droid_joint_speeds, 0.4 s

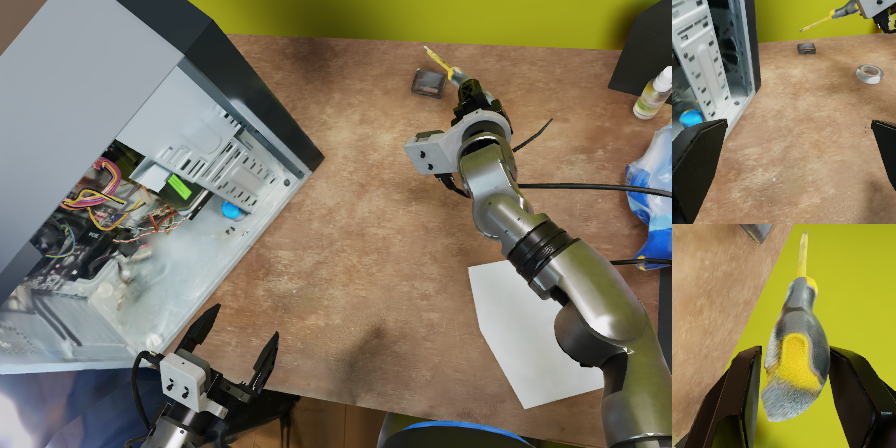R joints -84 -5 56 53 -40 24 38, 466 13 141, 78 10 -62, 54 40 74, 34. L joints 10 20 77 -39 -16 49 -83, 161 283 185, 90 -34 -28, -35 -94 3, 82. Camera 149 1 866, 19 24 -95, 6 -97 -24

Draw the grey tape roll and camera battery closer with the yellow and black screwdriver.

[-0.01, 0.00, 0.00, 0.03, 0.01, -0.02, -0.01, 1.00, 0.00, 0.00, 0.00, 0.00, 0.00, 0.00, 0.00, 0.00]
